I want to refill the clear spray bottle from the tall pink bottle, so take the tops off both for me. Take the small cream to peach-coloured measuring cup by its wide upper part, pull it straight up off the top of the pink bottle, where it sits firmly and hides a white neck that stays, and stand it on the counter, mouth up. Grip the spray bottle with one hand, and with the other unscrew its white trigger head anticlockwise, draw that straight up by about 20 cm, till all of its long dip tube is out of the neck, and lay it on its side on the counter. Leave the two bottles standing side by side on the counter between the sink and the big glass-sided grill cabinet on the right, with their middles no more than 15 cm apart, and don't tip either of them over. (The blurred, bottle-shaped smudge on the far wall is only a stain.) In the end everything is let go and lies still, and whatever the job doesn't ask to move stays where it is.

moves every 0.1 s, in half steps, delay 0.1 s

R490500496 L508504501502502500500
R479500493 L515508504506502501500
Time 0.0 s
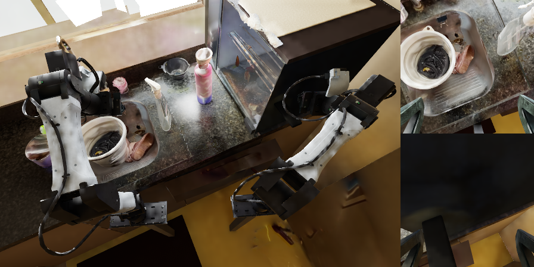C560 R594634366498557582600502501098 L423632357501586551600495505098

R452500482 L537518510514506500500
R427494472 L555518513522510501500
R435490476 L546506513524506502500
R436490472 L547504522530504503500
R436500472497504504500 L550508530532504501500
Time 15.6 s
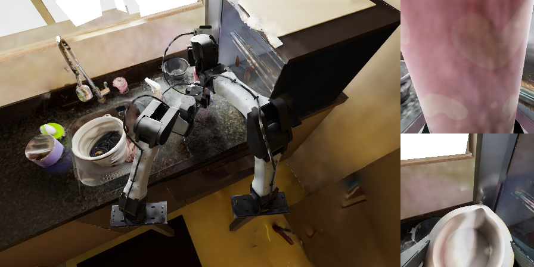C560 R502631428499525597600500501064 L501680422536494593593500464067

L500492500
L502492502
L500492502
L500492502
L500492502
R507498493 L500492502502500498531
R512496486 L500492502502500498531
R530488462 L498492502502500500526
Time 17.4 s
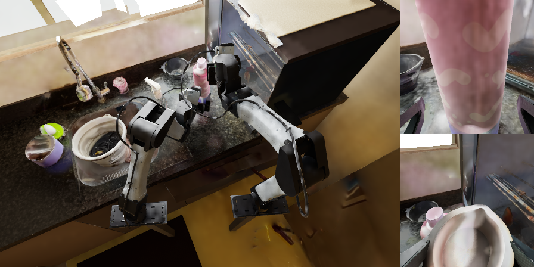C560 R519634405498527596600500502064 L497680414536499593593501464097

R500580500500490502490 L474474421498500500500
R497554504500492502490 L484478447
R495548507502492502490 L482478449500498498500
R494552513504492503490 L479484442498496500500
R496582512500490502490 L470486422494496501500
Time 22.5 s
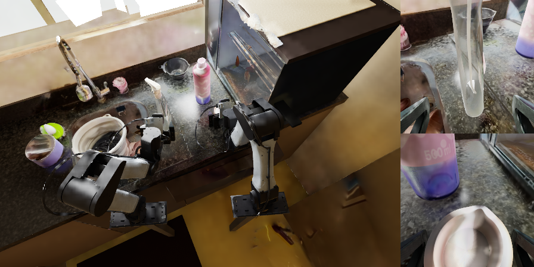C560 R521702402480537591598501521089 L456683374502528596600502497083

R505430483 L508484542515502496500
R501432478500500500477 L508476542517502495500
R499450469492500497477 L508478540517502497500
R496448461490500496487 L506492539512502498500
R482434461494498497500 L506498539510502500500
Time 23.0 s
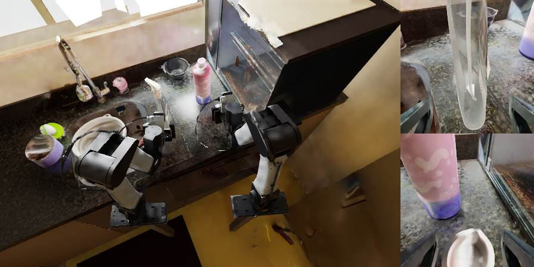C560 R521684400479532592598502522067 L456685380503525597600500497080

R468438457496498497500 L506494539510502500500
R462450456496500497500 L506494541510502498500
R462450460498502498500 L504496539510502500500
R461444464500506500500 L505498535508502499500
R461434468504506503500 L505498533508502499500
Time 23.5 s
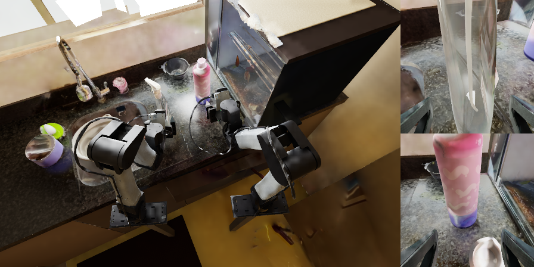C560 R512672393474529592596500527067 L456688385503523597600500497080

R460424471506506503500 L506494527508502499500
R462418474508508503500 L505492523508500499500
R462420474508508503500 L503492519506500501500
R462420472508508503500 L504492515
R466422470508508503500 L502492512
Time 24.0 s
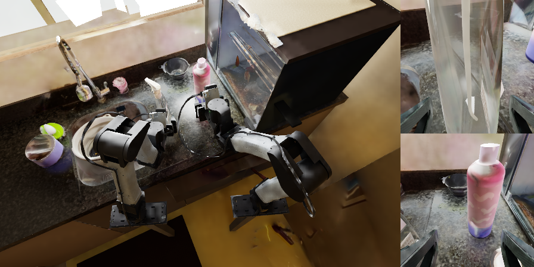C560 R501659388472524593596500529067 L456688388503521598600499497080

R470426473507508505500 L502494510
R483440479505508505500 L502494510
R489448482505508505500 L502494510502500500476
R491452482504508503500 L501496506502500500476
R488450484505506505500 L500500502500500500487
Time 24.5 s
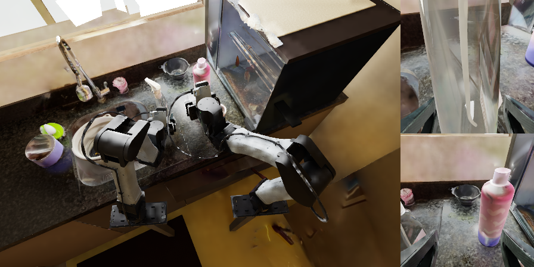C560 R494650383472519594596499529067 L457687389504519598600499496057

R490448484505506505500
R496452487505506505500
R496456487503506505500
R500462490503504505500
R500464490503504505500
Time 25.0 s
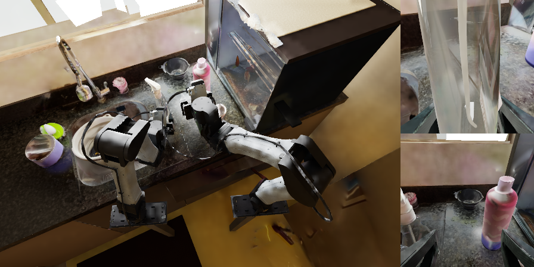C560 R491645382472517594596499529067 L457687389504519598600500496056

R500464488503504505500
R496458487505504505500
R498458488505504505500
R502462490503504505500
R505468493503504505500
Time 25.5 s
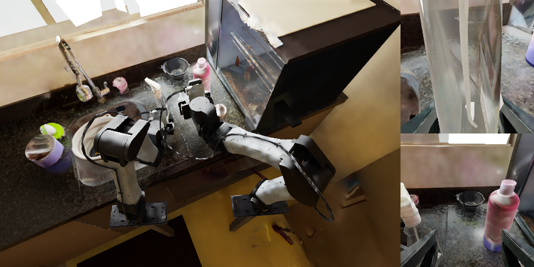C560 R489644381472516595596499529067 L457687389503519598600500497056

R505470493503504505500
R505470493503504505500
R505470493503504505500
R505474493
R505484497
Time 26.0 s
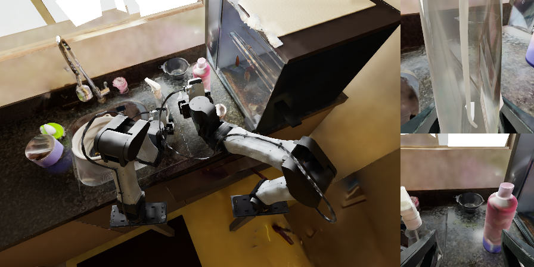C560 R490641380473515595596500528067 L457687389503519598600500497056

R502496498
R500504500
R498506500
R498504500
hold
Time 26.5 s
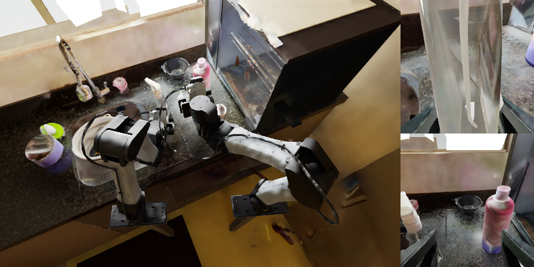C560 R490639380474514595596500526067 L457687389503519598600500497056

hold
L500502500500500500460
L500502500500500500460
L500500500500500500463
L500502500500500500467
L500502500500500500467
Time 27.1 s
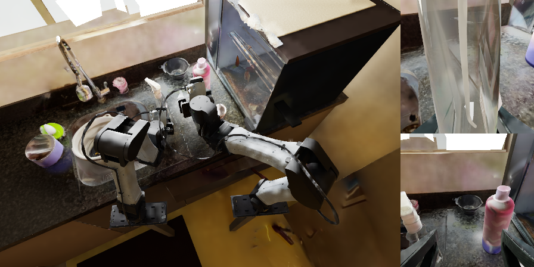C560 R490639380474514595596500526067 L457687389504519598600499496034

L500502500500500500467
L500486500
L500472500
L500458500
L500444500
L501436504
L501432506508500499490
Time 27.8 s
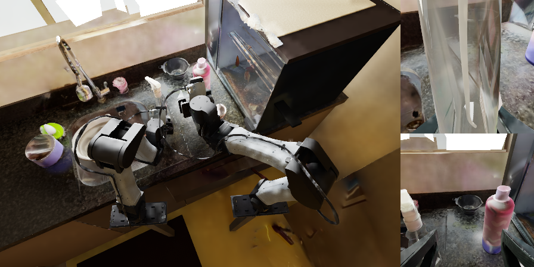C560 R490639380474514595596500526067 L457685388503523597600500496034

L510442512510500498490
L518450515510500498490
L539450524510508498490
L558444531510514498490
L568444533513526496490
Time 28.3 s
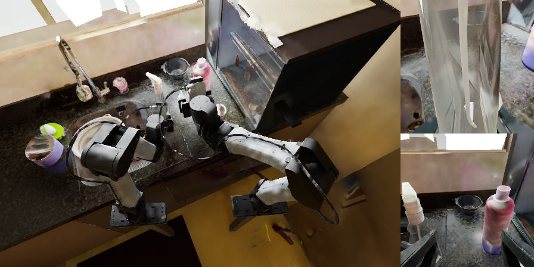C560 R490639380474514595596501526067 L460682391505525597600501494034

L568452531513536496490
L561466526511544496490
L561478522509550497490
L561486524509550497490
L565486522510550498490
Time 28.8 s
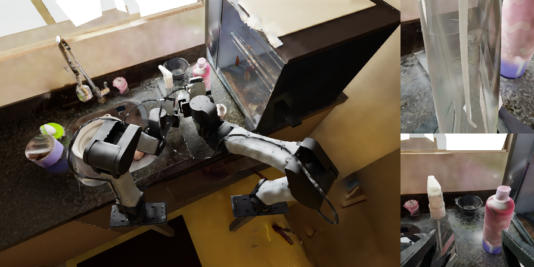C560 R490639380474514595596501526067 L470681395528524593596498471034

L558478519512540498490
L552476516514532498490
L544474515515524496490
L540476518515520496490
L536474518517516497490
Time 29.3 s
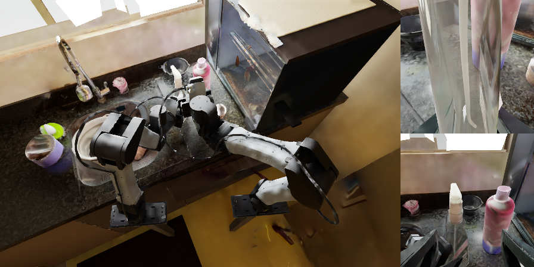C560 R490639380474514595596501526067 L477684396544526586590497456034

L532470515517514497490
L526472512515512496490
L524476512513510496490
L524480512512510498490
L524482512512508498490
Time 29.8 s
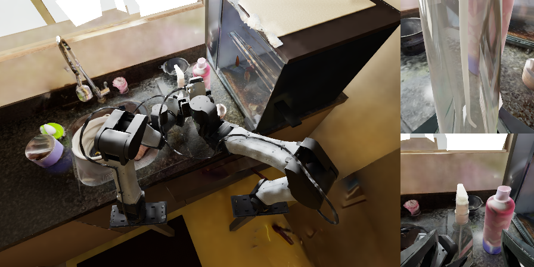C560 R490639380474514595596501527067 L480685398548523584587497451034

L523482508510508498490
L519482505509506497490
L518482503509506497490
L518482503509506497490
L518482503509506497490
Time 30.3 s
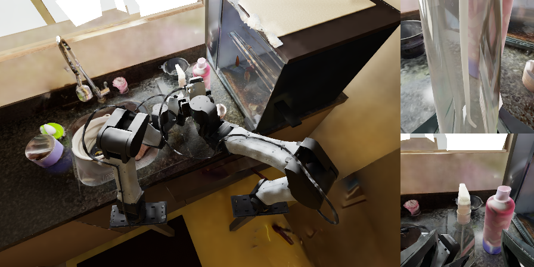C560 R490639380474514595596501527067 L480685399549522584587498450034

L516482500506506499490
L514482502506504499490
L510482504506504499490
L503482505506502499490
L499484504
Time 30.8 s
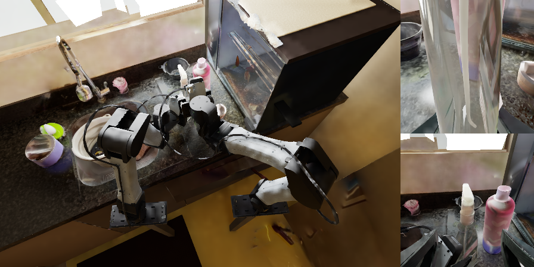C560 R490640380474514595596501527067 L482685399551521583585498448034

L497488504
L497488504
L497488504
L497490504
L498490502
L500492502
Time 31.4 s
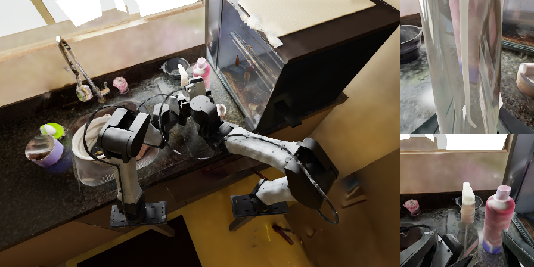C560 R490640380474514595596501527067 L483684399552520583585499447034

L500494500
L500494500
L500496500
L500496500
L500496500
L500496500
L500496500
hold
L498496500
R496500510 L500496500
R495504519500498500500
R487508545500496500500
R482502564502494502500
R477492579503494505500
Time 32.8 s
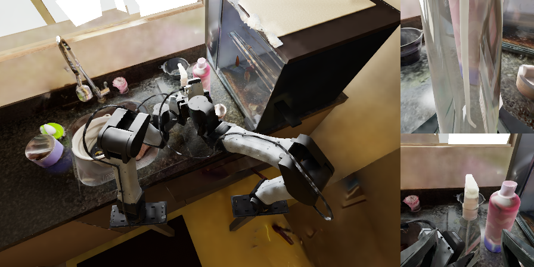C560 R489644383472518594596499528067 L483683399552519583585499447034

R474476575507494507500
R475466559509494507500
R478464549509496507500
R483466544509498507500
R487468543509500505500
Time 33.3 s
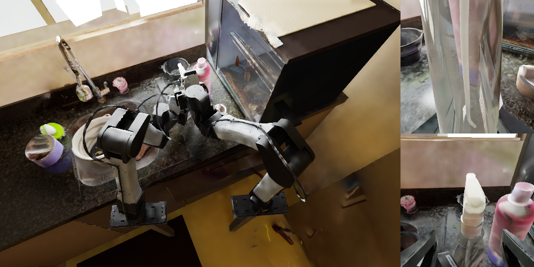C560 R484648395470519594595500531067 L483683399552519583585499447034

R492472539507500505500
R495472534507500505500
R495470530507500505500
R498468528507502505485
R495470530508502503485
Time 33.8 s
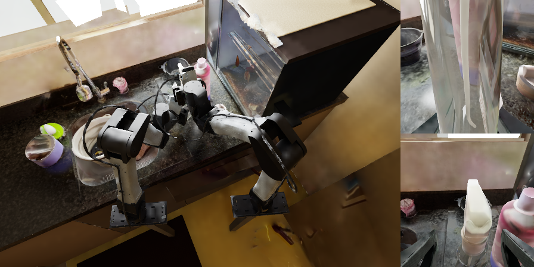C560 R482648399469518593595500531064 L483683399552519583585499447034

R497472530506502503492
R500474526506502503500
R501474520506502503500
R504474515506502503500
R502474514506502503500
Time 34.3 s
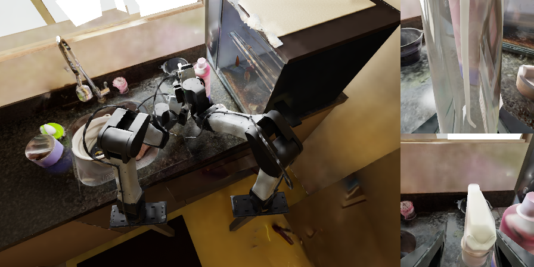C560 R481648402469518593595500531053 L483683399552519583585499447034

R502474514506502503500
R502474514506502503500
R504478511
R503486507
R502494502
hold
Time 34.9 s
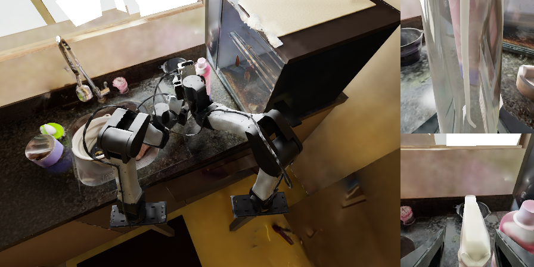C560 R482645404470515594595501530053 L483683399552519583585499447034

hold
hold
hold
R500500500500500500460
R500500500500502500460
R500500500500502500467 L500502500500504500490
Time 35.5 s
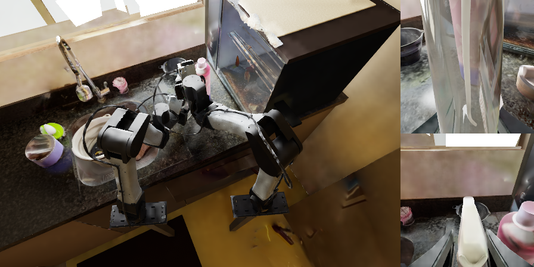C560 R482645404471515594595501530031 L482683399552519583585499448034

R496500497500502500474
R496500499500502500474 L502502498500508500490
R498500500500500500474 L507502497500510500490
R498500500500494500490 L507502497500516500490
R500500500500486500490 L509502497500522500490
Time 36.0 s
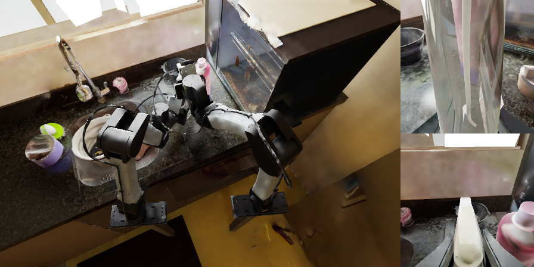C560 R482644404471515594596501530027 L482683399552519583585498447034

R496500497500472500490 L510502498500534500490
R497502495500460500490 L511502496500542500490
R497502491500454498490 L515504494500550500490
R498506486498450498490 L520506489500554500490
R501510482499448496490 L525510486500558498490
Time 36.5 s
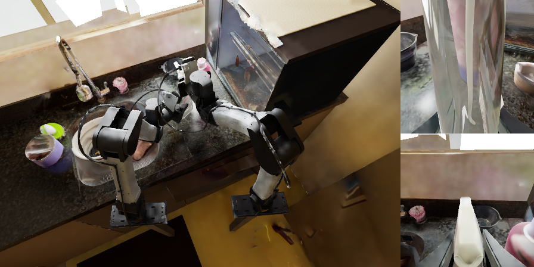C560 R480643406454513588589503546027 L480681401564520575576499435034

R501514480497448495490 L525514482498560498490
R499516480497446495490 L525518480498560498490
R495516477497446495490 L521518479496560497490
R493518479495446495490 L518520478496560497490
R489522480495444495490 L514524476494558497490
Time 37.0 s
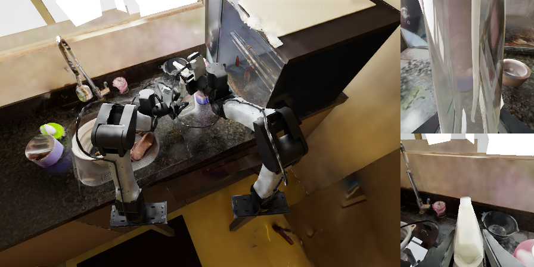C560 R481641406430511571571502570027 L481679401582518554555501416034

R487530480491450495490 L515532472490552498490
R489534478489458494490 L515538466486546498490
R491524478489472494490 L516536464486534496490
R493512481489480494490 L513534466487524494490
R493486483489488494490 L515532468487518494490
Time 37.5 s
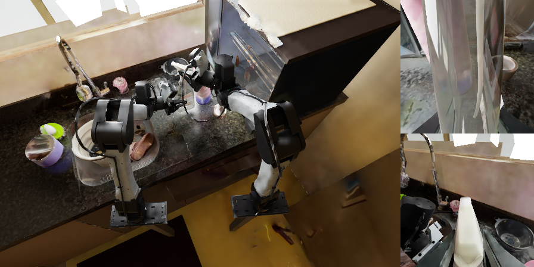C560 R480640405416511554554500584027 L480679402591519537537504407034

R494460485490492496490 L515530472487516494490
R498434488494494499490 L514532474487514494490
R500414486 L516528476489514494490
R502404484 L511522483490508496490
R503404478496496499490 L501512494492502499490
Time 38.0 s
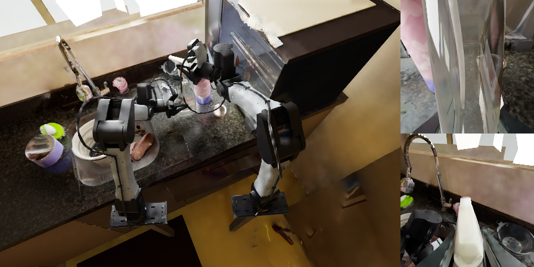C560 R479629407415513551552501585027 L482682398594518528529499404034

R506404475494496499490 L496504501
R506406473494496497490 L493500505
R506410473492496497490 L493500505
R506412475492496497490 L495500505
R504422476490496496490 L497500504
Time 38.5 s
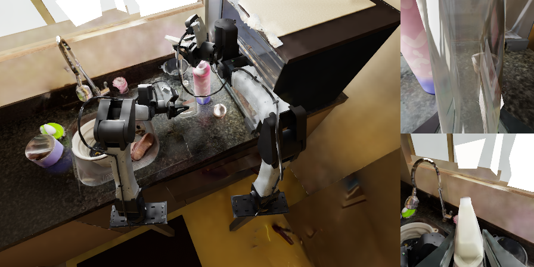C560 R479610407415511551552500586027 L483683398594518528528498404034

R503442480488496496490 L497500504
R500476488485496496490 L497500504
R499502496481496493490
R496512499481496493490
R496508497483496495490
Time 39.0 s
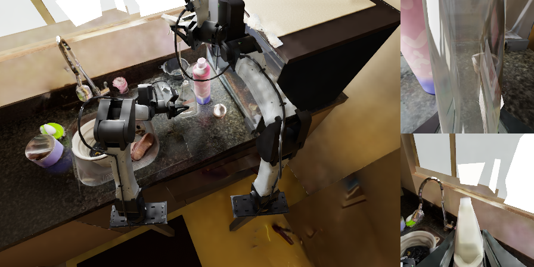C560 R479593405415510551551499586027 L483682398594518528528498404034

R499502492486498496490
R500498490488498496490
R499500492490498496490
R499504496490498496490
R500508498490498496490
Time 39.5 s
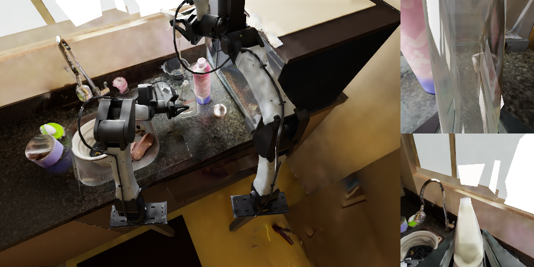C560 R479589404415511551551500586027 L483682398594518528529498404034

R500508500490498496490
R498508498490498496490
R499510496492498499490
R499516496492498499490
R499518496492498497490
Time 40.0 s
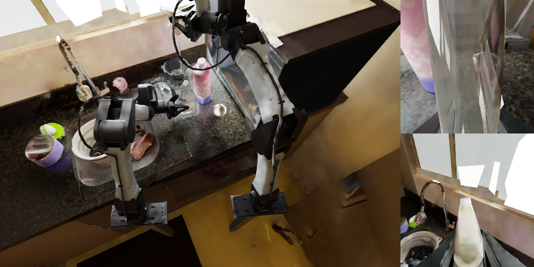C560 R479588405415512551551500586027 L483683398594518528529498404034

R499518496492498497490
R499518496492498499490
R500514498492498499490
R498512498494498499490
R498510498
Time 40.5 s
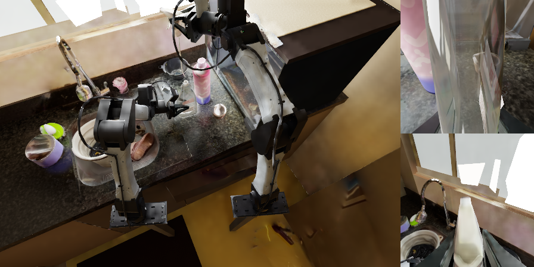C560 R479589405415514550551502586027 L483683398594518528529498404034

R498508498
R500506500
R500504500
hold
hold
